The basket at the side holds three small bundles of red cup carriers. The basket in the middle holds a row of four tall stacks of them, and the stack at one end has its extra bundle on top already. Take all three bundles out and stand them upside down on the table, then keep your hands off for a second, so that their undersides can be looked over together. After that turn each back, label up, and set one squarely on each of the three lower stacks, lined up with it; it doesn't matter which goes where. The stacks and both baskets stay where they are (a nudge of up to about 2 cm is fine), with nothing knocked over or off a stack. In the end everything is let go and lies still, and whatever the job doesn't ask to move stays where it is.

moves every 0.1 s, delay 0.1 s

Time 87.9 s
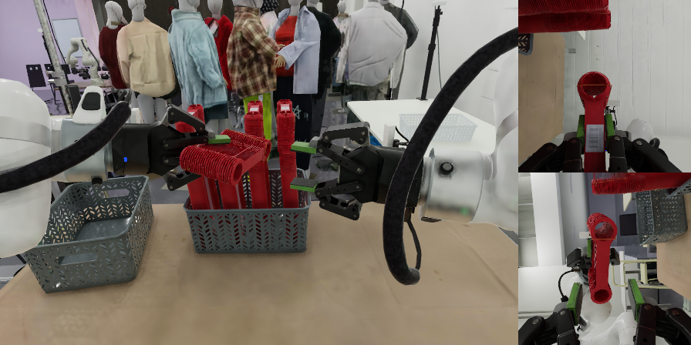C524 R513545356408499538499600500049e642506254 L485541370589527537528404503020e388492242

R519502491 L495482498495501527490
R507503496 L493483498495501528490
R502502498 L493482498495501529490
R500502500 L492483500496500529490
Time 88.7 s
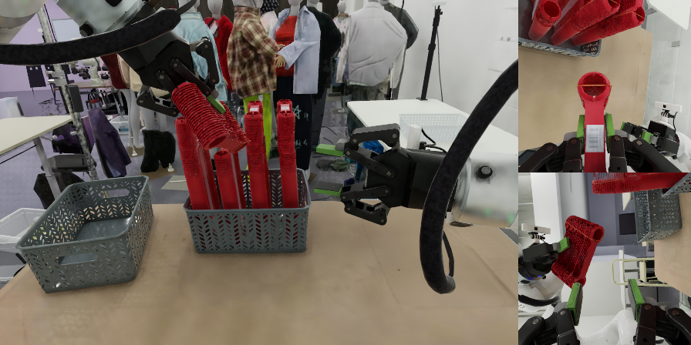C524 R518546354407499538499600500049e648512249 L481528370542585533588453507020e397492244

L492497515509499525490
L492507520515499522490
L492513523519500519490
L491520532522500515490
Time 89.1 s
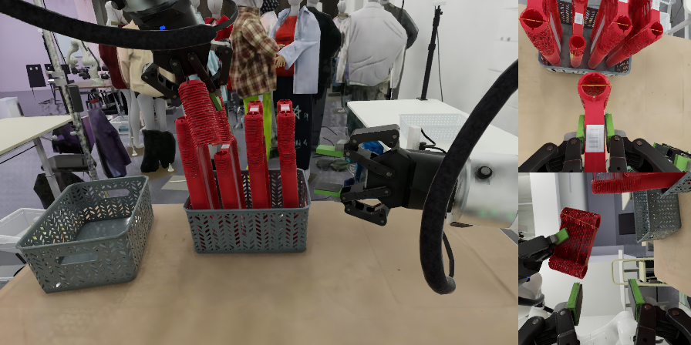C524 R518546354407500538499600499049e648512249 L478529377514585550599484500020e403492248

L490521538523500514490
L495515552518501510490
Re504503504 L498510561512500506490
Re505504504 L499503562504500503490
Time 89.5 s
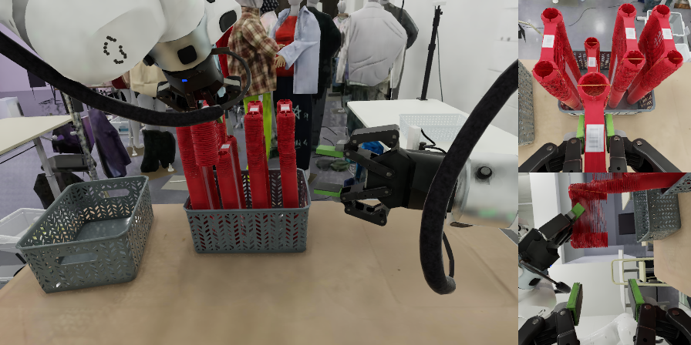C524 R518546354407500538500600499049e648512250 L476536397503571570600499497020e406493254

L501500553
L503497533
L501497522
L499500509
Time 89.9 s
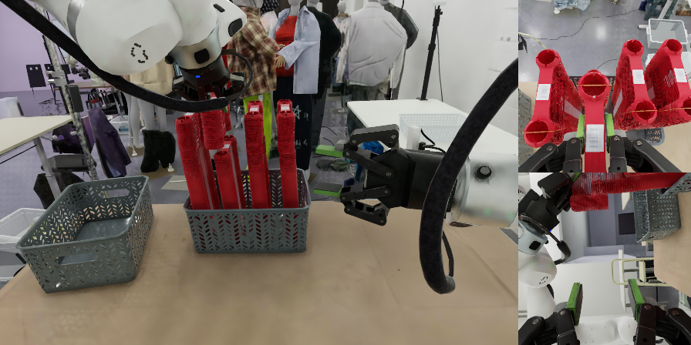C524 R518546354407500538500600499049e649513250 L476536413503571570600500497020e402492272

L498500503
L498500499
L498500499
L497500500
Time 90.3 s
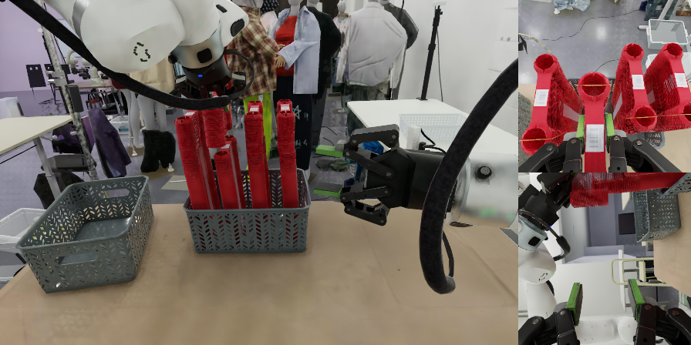C524 R518546354407500538499600499049e649513250 L477536414502571570600500497020e402492275

L497500500
hold
hold
hold
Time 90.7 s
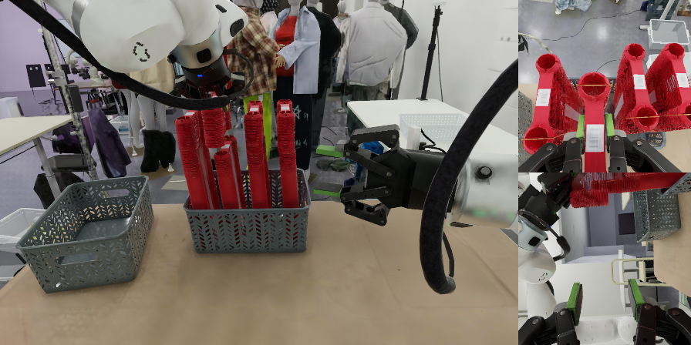C524 R518546354407500538500600499049e649513250 L476536414502571570600500497020e401492276

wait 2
L500503508
L500506515
L502512528500500499490
L502516535
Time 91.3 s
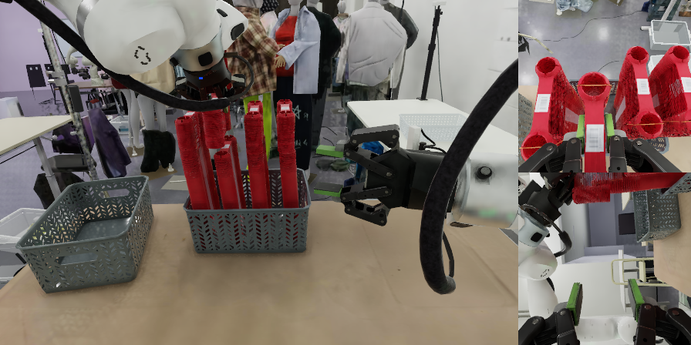C524 R518546354407500538499600499049e649513250 L475538420501571571600500498020e399494282

L503515530
L503512522
L502506514
L502508512
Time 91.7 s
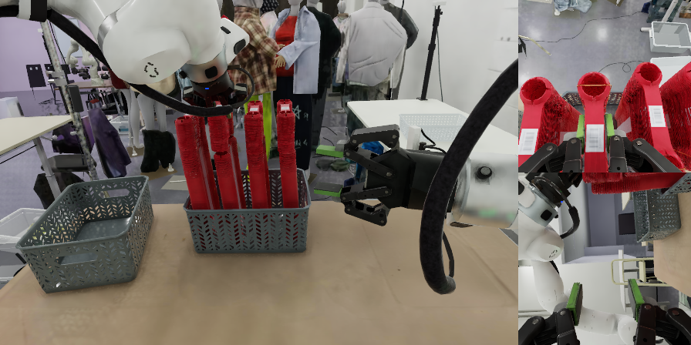C524 R518546354407500538499600499049e649513250 L476544430502571571600500498020e395498295

L501506509
L501502504
L502498499
hold
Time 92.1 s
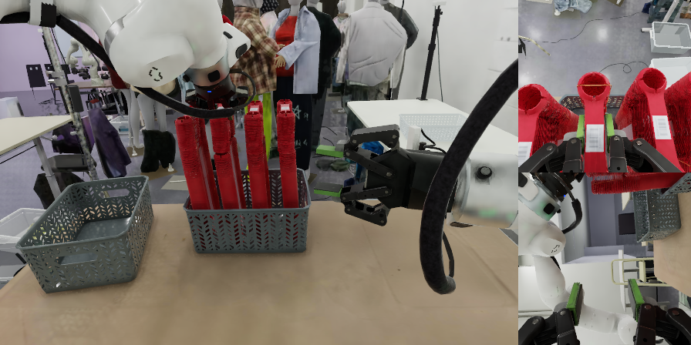C524 R518546354407500538499600499049e649513250 L476545432502571571600500498020e395499298

hold
hold
hold
hold
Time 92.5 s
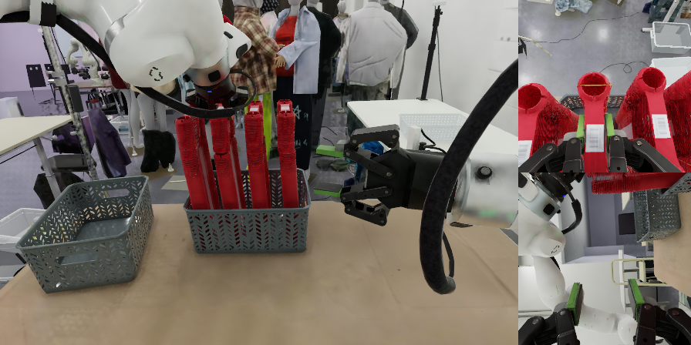C524 R518546354407500538499600499049e649513250 L476545432502571571600500498020e395499298

L500502501
L500504500
L501505500501501500490
L501505500
L500504500
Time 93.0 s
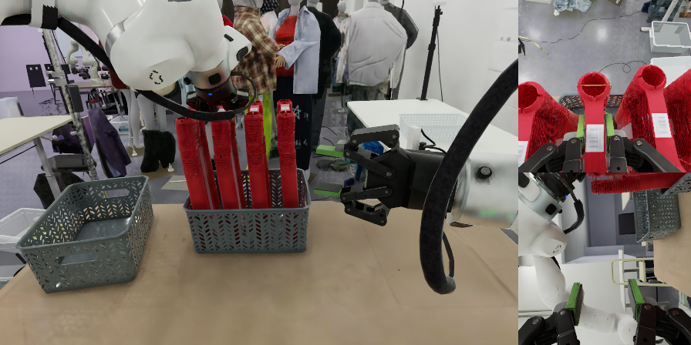C524 R518546354407500538499600499049e649513250 L476547432502570571600500497020e395499298

L499504500
L500504500
L500506500
L500500500
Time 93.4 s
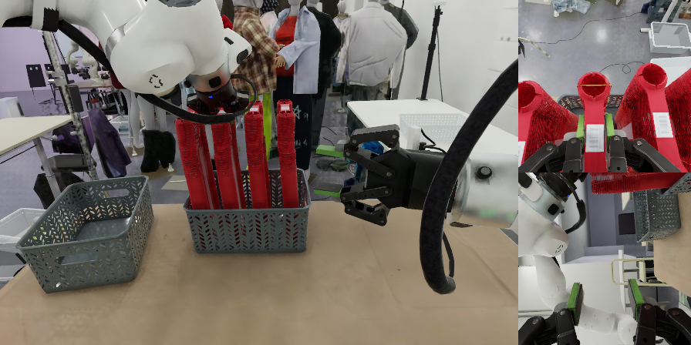C524 R518546354407500538499600499049e649513250 L476548432502570571600500497020e395499298

hold
hold
hold
L500500500500500500531
L500500500500500500531
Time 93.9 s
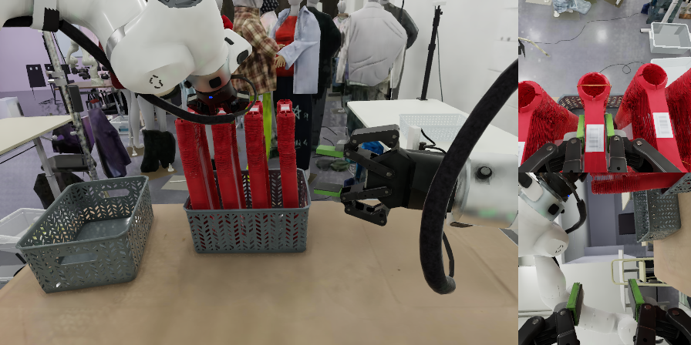C524 R518546354407500538499600499049e649513250 L476547432502570571600500497020e395499297

L500496495500500500530
L500492490500500500529
L498485479500500500520
L497481473500500500512
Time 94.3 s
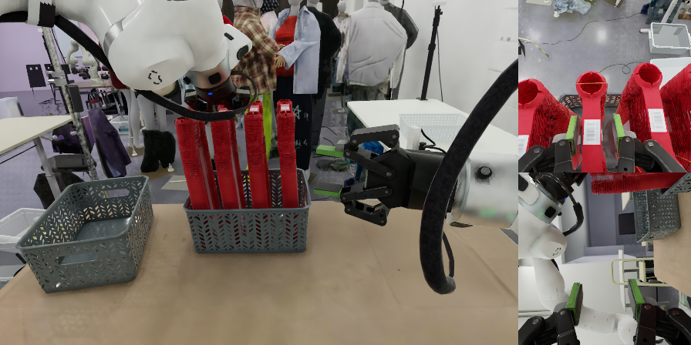C524 R518546354407500538499600499049e649513250 L477544428502570571600500497047e397497292

L497475465
L498472461
L497475464
L497479470
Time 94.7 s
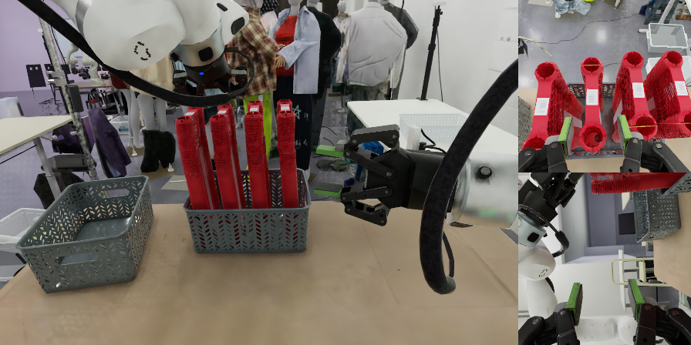C524 R518546354407500538499600499049e649513250 L476531413502570572600500497051e401492275

L497488481
L498492487
L498499494
L499501498
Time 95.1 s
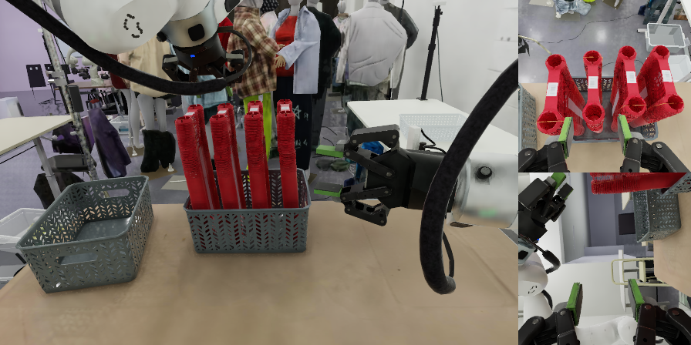C524 R518546354407500538499600499049e649513250 L476527407503570572600500497051e405492264

L499503500
L500502500
L500502500
L500502501
hold
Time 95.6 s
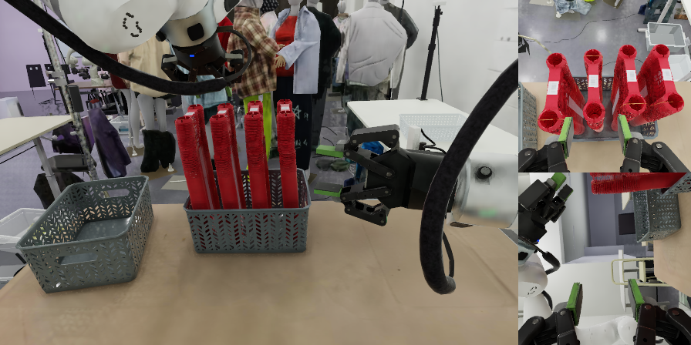C524 R518546354407500538499600499049e649513250 L476527407502570571600500497051e405492264

hold
hold
hold
hold
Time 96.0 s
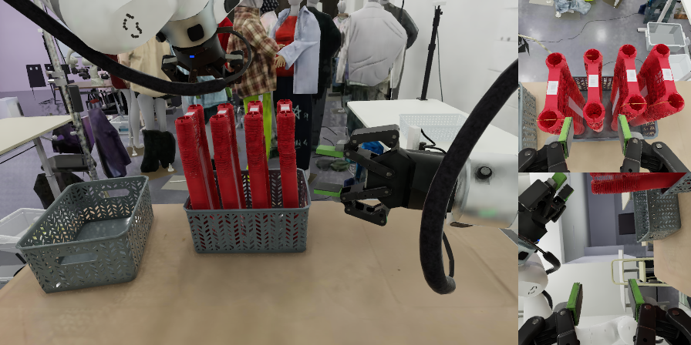C524 R518546354407500538499600499049e649513250 L476527407502570571600500497051e405492264

hold
hold
hold
hold
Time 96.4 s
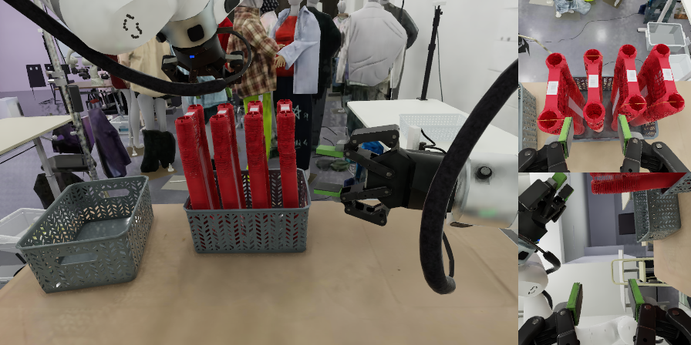C524 R518546354407500538499600499049e649513250 L476527407502570571600500497051e405492264

hold
hold
hold
hold
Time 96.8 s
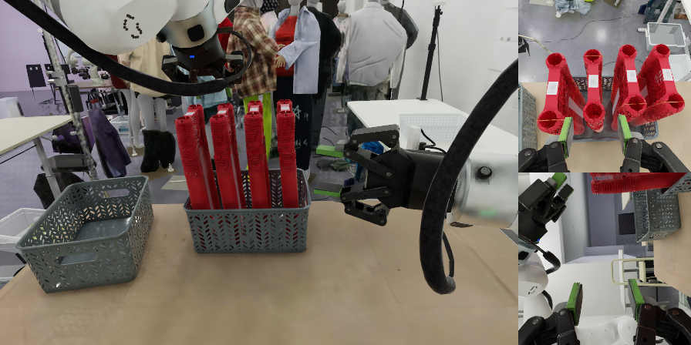C524 R518546354407500538499600499049e649513250 L476527407502570571600500497051e405492264

done
